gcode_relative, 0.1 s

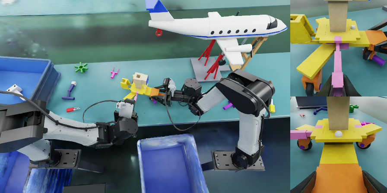R 308 -46 57, 25 95 -19, 97 -25 0, 50. L 222 65 82, 91 -25 -33, -26 -97 2, 10. Camera -85 -3 714, 49 1 -87, 1 -100 -1

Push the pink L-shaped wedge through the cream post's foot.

T1 G91 G1 X0.0 Y0.0 Z0.0 A0.0 B0.0 C0.0 S37.8
T2 G91 G1 X3.0 Y-0.8 Z0.1 A0.0 B0.0 C0.0 S7.9
